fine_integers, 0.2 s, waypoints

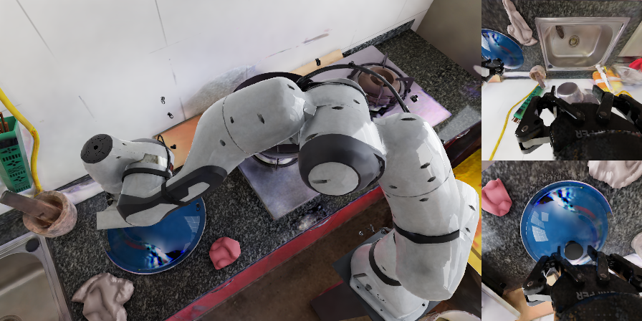R 482 41 97, 1 0 -100, 43 90 0, 67. L 349 511 412, 48 0 -88, 0 100 0, 88. Camera 51 -23 971, 42 -26 -87, -53 -85 0
48195,4075,9673,6870,30573,-49,6741,34872,51119,41171,-49,26387,-7,8780

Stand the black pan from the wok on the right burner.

48064,3915,15026,6861,30639,-107,6746,34872,51119,41172,-49,26386,-7,8780
